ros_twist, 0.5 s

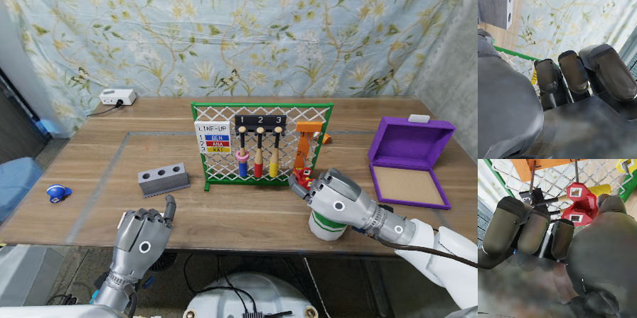R 387 -127 164, 92 18 -36, -12 -73 -68, 42, tips -56 -135 236, -56 -191 238, -22 -139 139, -2 -145 134, 13 -153 126. L 326 226 130, 85 31 -43, 52 -36 77, 65, tips -60 134 219, -62 213 220, -21 151 135, -3 156 125, 14 163 110. Camera 24 20 630, 69 2 -73, 1 -100 -2

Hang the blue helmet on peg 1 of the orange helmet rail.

right_twist: {linear: {x: 0.004, y: -0.001, z: 0.002}, angular: {x: 0.00, y: -0.02, z: -0.01}}
right_gripper: {position: 0.000}
right_thumb: {thumb_x: 0.000, thumb_y: 0.000, thumb_z: 0.000}
right_index: {index_x: 0.000, index_y: 0.000, index_z: 0.000}
right_middle: {middle_x: 0.000, middle_y: 0.000, middle_z: 0.000}
right_ring: {ring_x: 0.000, ring_y: 0.000, ring_z: 0.000}
right_little: {little_x: 0.000, little_y: 0.000, little_z: 0.000}
left_twist: {linear: {x: 0.064, y: 0.217, z: -0.045}, angular: {x: -0.04, y: 0.53, z: 0.94}}
left_gripper: {position: 0.067}
left_thumb: {thumb_x: 0.000, thumb_y: 0.000, thumb_z: 0.000}
left_index: {index_x: 0.000, index_y: 0.000, index_z: 0.000}
left_middle: {middle_x: 0.000, middle_y: 0.000, middle_z: 0.000}
left_ring: {ring_x: 0.000, ring_y: 0.000, ring_z: 0.000}
left_little: {little_x: 0.000, little_y: 0.000, little_z: 0.000}
